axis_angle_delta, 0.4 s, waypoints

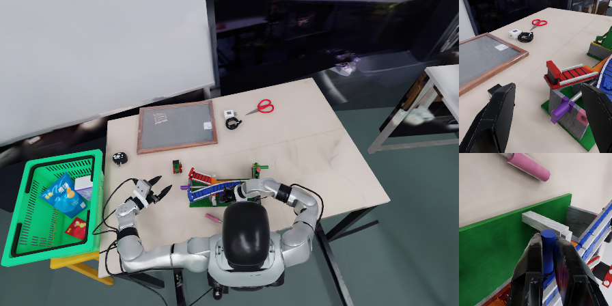R 233 82 79, 1 70 -71, -2 71 70, 11. L 268 296 175, 74 -65 -18, -66 -75 1, 53. Camera -153 31 1095, 51 2 -86, -1 -100 -2

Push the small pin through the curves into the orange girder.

right position: 1.0 0.0 0.0; rotation: 0.11 0.16 -0.98 0.3; gripper: 0.0
left position: 0.0 0.0 0.0; gripper: 5.3
